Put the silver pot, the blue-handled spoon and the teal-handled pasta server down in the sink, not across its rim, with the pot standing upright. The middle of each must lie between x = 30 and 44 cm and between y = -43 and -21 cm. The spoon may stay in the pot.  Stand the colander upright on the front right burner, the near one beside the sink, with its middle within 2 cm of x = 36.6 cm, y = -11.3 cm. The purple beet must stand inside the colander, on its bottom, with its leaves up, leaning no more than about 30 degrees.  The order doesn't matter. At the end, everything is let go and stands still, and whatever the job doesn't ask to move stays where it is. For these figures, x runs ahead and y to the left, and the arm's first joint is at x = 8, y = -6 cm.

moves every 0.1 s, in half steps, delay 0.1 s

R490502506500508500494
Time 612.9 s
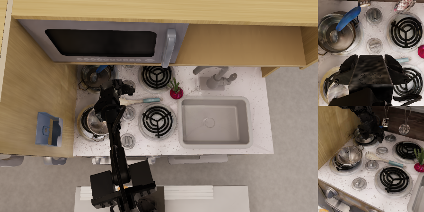C576 R485688311507593536400508498056

R474502513502518504494
R461506517503530502484
R449508522503538502487
R439510523508542502489
R439510523512544502495
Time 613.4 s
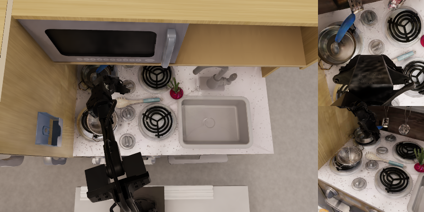C576 R481689315516592536404506526039

R443512520513538501500
R447512516513532501500
R463518509511522501500
R475522504506514501500
R483516502503506499500
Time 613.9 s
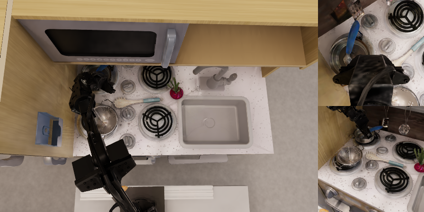C576 R474692319527588538416502555035

R486506501
R487498502
R489498503
R490498501
R487498502
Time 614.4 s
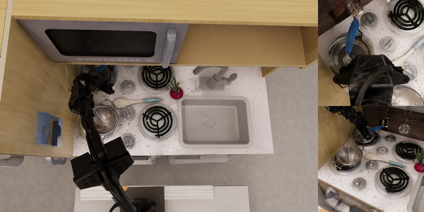C576 R473693319528588538417502556035

R490498501
R496500500
hold
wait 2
R512520511
R521538523
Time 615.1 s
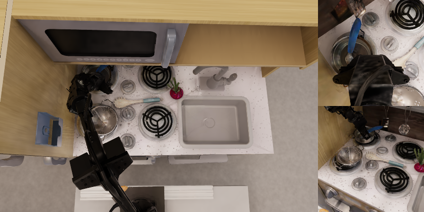C576 R472694319528588539417502556035

R521542523
R522536517
R516520512501502503465
R508510507501502503465
R506502506502502501479
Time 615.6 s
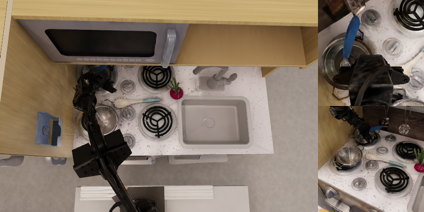C576 R474701322528588538417502555016

R505502503500502500491
R505498503502500501491
R505494503502500501491
R502482488
R500470475
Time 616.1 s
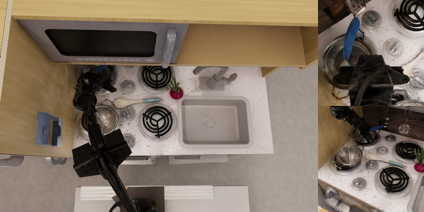C576 R474700322528588539417502555010

R499456474
R501448478
R498462487
R497480494
R500492496
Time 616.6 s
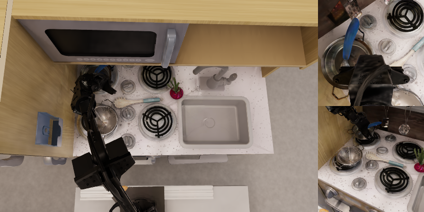C576 R475693319528587540417500556010

R500494496
R499494497
R499494497
R499494497
hold
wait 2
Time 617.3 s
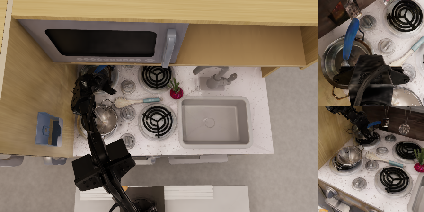C576 R475692319528587540417500556010

hold
R515480494
R528460486
R555446467501512503491
R576442451502522501491
R602454441502536501491
R615468439502544501491
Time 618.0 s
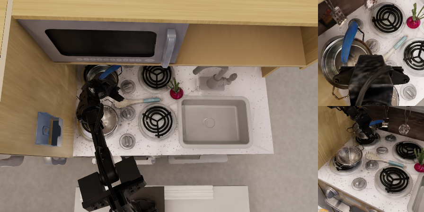C576 R484683310530588537421501561010

R621478435502548501491
R621484433500550500491
R620484434503552499491
R619484432503552499491
R625490437501554498491
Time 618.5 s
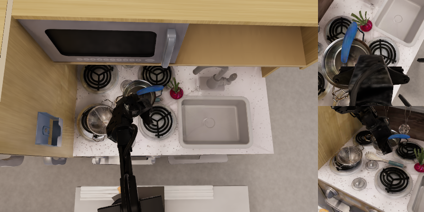C576 R510679293541588523451500587010

R630496445501556498491
R637510465501558498491
R640522480500560500491
R641536486497560501491
R640540492500560500491
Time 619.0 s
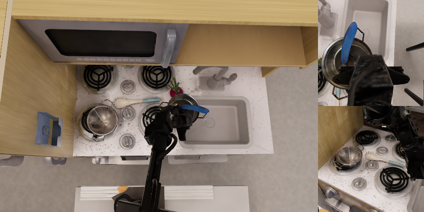C576 R539681282547588502493502600010

R637546490500560500491
R636548487498560499491
R618572486497558501491
R602594486497556501491
R566608489496544502491
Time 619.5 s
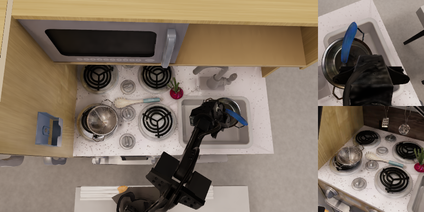C576 R571695282544587479543500590010

R539612492496534502491
R515602497497524501491
R504590500499518502491
R503572499500512500491
R503560502500510500491
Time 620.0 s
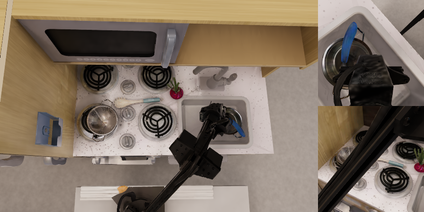C576 R574715281537588469562502579010

R503544502500508500491
R505530503503506499491
R506518501503502499517
R506512501501500498517
R505508503501500498514
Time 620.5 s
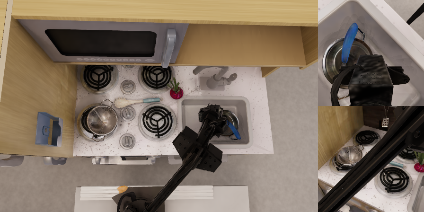C576 R574722281535588467565502576024

R505506503
R504508500
R504508500
R504508500
R503506499
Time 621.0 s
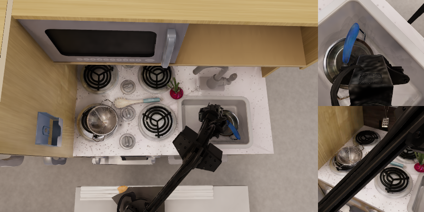C576 R574722281536588467565502576026

hold
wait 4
R498476495
R500450488
R490420494499498502500
R479402497498498503500
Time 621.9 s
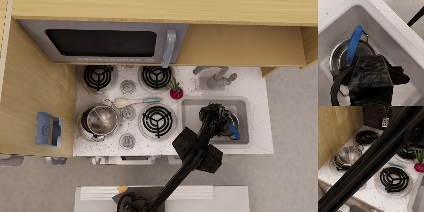C576 R575715281537587469564500577026

R442414502498490508500
R407428505498482512500
R380452506494474515506
R371466512497466514506
R367476517497462514506
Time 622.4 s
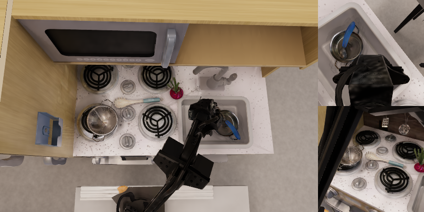C576 R559701282534589470555507583030

R366480521498460512500
R367482533500458512500
R368484538503456511500
R375490551506456510500
R376496561507458508500
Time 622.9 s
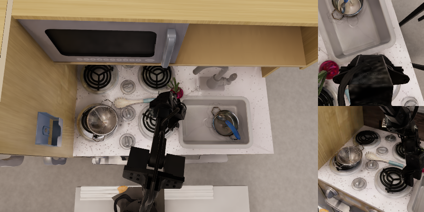C576 R530698289533593481525511596034

R379496565508462509500
R376496565510462510500
R391504551508468509500
R405506543508474509500
R451522525503484506500
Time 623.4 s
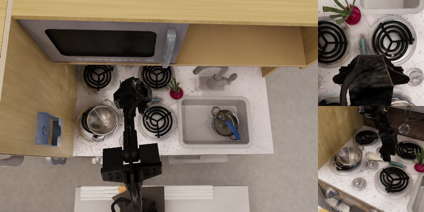C576 R504697304529596498497503600034

R489536512502492504500
R503528499
R503512495
R501502494
R501502494
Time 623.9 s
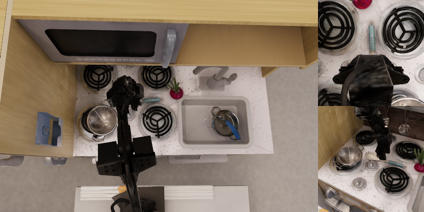C576 R500701307527596502490500600034

R503502495
hold
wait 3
R505516496
R509534489
R510538487
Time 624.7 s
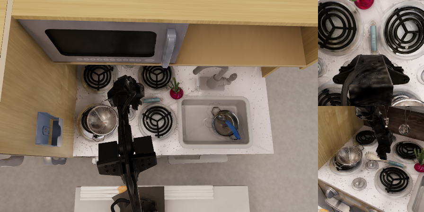C576 R500702308526597505490498599034

R510534487
R508520493497500498467
R506512494497500498467
R503508495498500499480
R503506495498500499492
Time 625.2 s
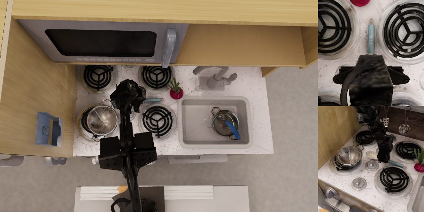C576 R501707307526597504490499599009

R502502497498500499492
R502498497498500499492
R507482495
R511468497
R515456497
R519450499
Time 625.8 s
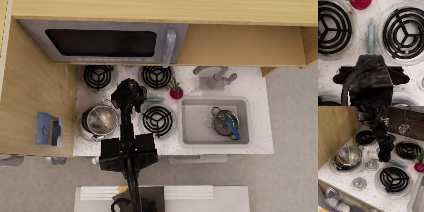C576 R502705307526596503489500599009

R511468497
R505488496
R500496496
R501498494
R499498493
R500498496
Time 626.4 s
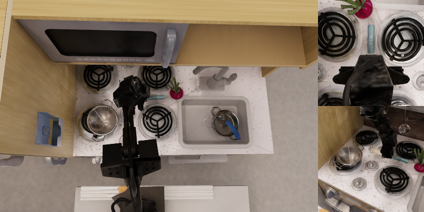C576 R504700307527596504489499599009

R500498496
hold
hold
hold
hold
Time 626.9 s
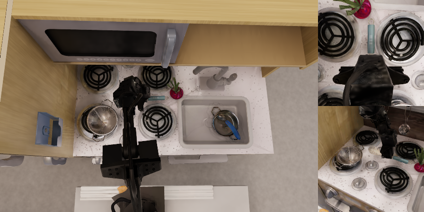C576 R504699307527596503489500599009

R514486492500510500493
R528472486500518500493
R558460471502532501493
R578458455503544499493
R599462443501552498493
R608468444503554499493
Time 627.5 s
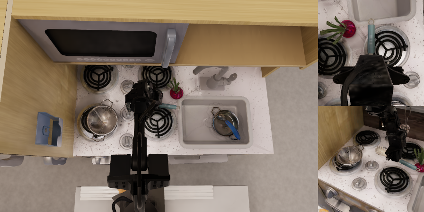C576 R516692299527596496512500599009

R619488457502552501493
R627504471502552501493
R628524481500550500493
R630536486498548499493
R613562491500540500493
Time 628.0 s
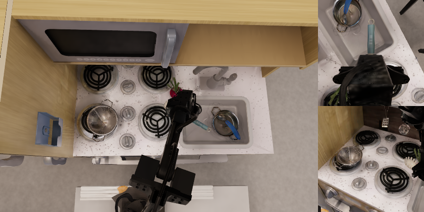C576 R543692290523596486550501586009

R596584492500532500493
R561598493500520500493
R536598497500512500493
R512588500
R502580505
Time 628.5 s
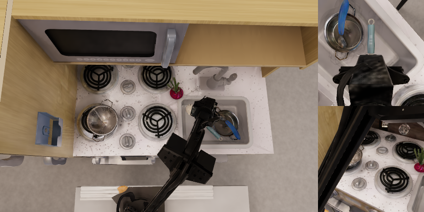C576 R558711287518597481567502574009

R500566504
R501556507
R501538507
R500530504
R500520504499498497518
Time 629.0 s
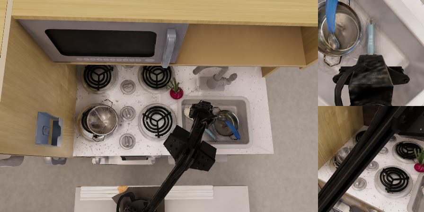C576 R558723288518597481568502574009

R499514502498500499518
R500510504500498500514
R502506505
R501506507
R501504507
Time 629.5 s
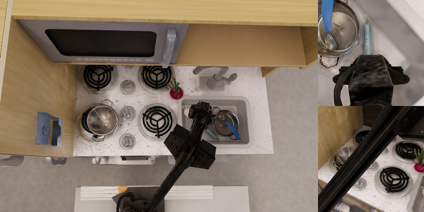C576 R558724287518596480568502573025

R502504508
R502502505
hold
hold
hold
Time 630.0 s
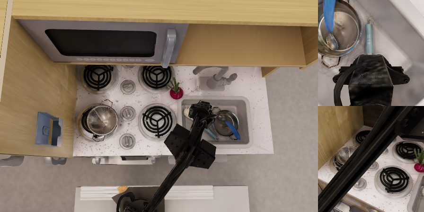C576 R558725288518596481568501573025

R498476492503508502500
R494450485506514506500
R484414491513522514500
R479390497516530521500
R442398502519528527500
R406412509522522531500
R382438505517512530506
